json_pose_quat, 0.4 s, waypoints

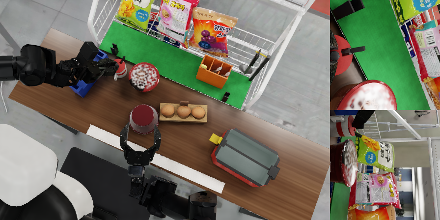R 360 -115 120, 95 33 0, 33 -95 0, 92. L 524 73 95, 60 -37 -71, -50 -86 2, 13. Camera 175 -279 1249, 22 9 -97, 39 -92 0
{"right": {"position": [0.360, -0.115, 0.120], "rotation": [0.117, -0.696, -0.117, -0.698], "gripper": 0.092}, "left": {"position": [0.524, 0.073, 0.095], "rotation": [0.109, 0.895, -0.236, 0.363], "gripper": 0.013}}

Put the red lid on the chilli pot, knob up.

{"right": {"rotation": [0.116, -0.697, -0.117, -0.698], "gripper": 0.091}, "left": {"position": [0.523, 0.074, 0.093], "rotation": [0.107, 0.895, -0.235, 0.362], "gripper": 0.026}}
